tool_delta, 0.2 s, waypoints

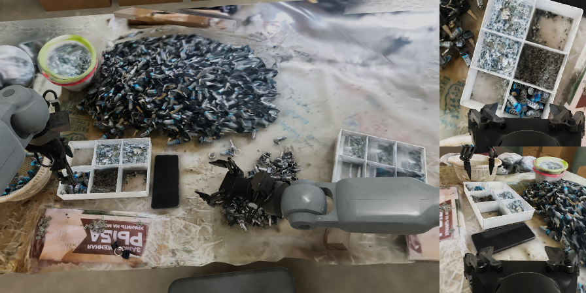R -44 825 331, -74 54 41, 42 -11 90, 89. L -408 834 358, 0 100 0, 34 0 -94, 89. Camera 931, 0 89 46, 100 0 0

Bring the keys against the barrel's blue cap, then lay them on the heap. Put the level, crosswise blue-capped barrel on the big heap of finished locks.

R514407541510501499500 L500500500
